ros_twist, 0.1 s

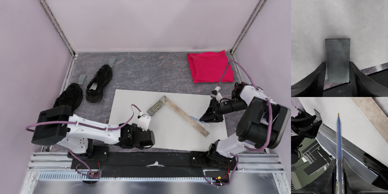R 167 -253 115, -2 77 -64, -22 -63 -75, 9. L 74 55 27, 47 -17 -87, -33 -94 0, 37. Camera -139 -13 851, 49 5 -87, 6 -100 -3

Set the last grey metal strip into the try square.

right_twist: {linear: {x: 0.000, y: 0.000, z: 0.000}, angular: {x: 0.00, y: 0.00, z: 0.00}}
right_gripper: {position: 0.000}
left_twist: {linear: {x: 0.000, y: 0.009, z: 0.119}, angular: {x: 0.00, y: 0.00, z: 0.00}}
left_gripper: {position: 0.023}
